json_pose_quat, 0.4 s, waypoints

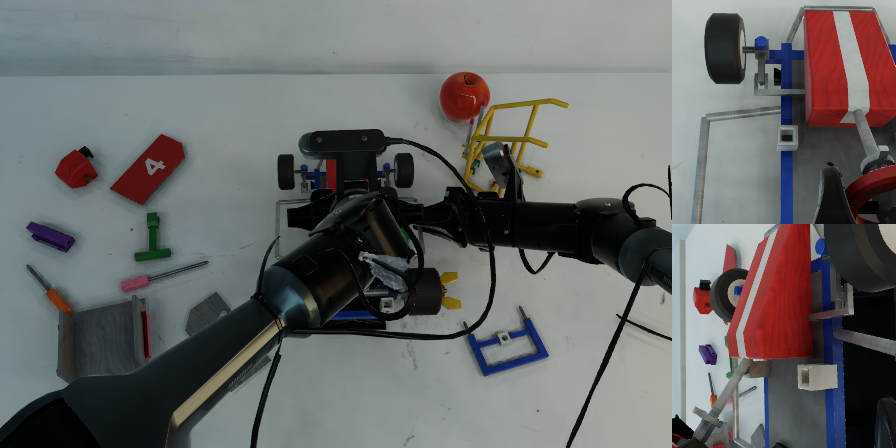R 492 -95 67, 36 81 -46, 2 -50 -87, 6. L 466 1 135, 65 2 -76, 3 -100 0, 43. Camera 97 23 684, 53 0 -85, -1 -100 0
{"right": {"position": [0.492, -0.095, 0.067], "rotation": [0.494, -0.850, 0.084, -0.162], "gripper": 0.006}, "left": {"position": [0.466, 0.001, 0.135], "rotation": [0.004, -0.938, -0.015, -0.346], "gripper": 0.043}}

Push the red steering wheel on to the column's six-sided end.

{"right": {"gripper": 0.000}, "left": {"position": [0.467, 0.001, 0.134], "rotation": [0.012, -0.938, -0.012, -0.346], "gripper": 0.000}}
